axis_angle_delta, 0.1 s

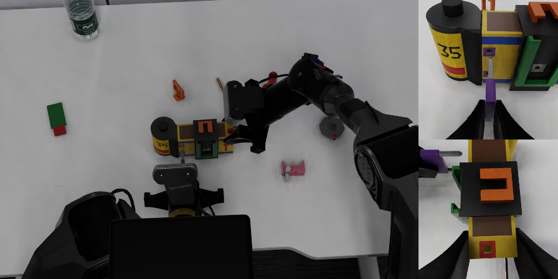R 359 -50 71, 0 61 -79, 100 0 0, 36. L 287 43 36, 87 1 -50, 1 -100 0, 7. Camera -193 17 1144, 45 -2 -89, -5 -100 0

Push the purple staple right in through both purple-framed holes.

right position: 0.0 0.0 0.0; rotation: 0.09 0.57 0.82 0.1; gripper: 2.3
left position: 0.1 0.2 -0.2; rotation: 0.74 0.62 0.27 0.7; gripper: 0.0
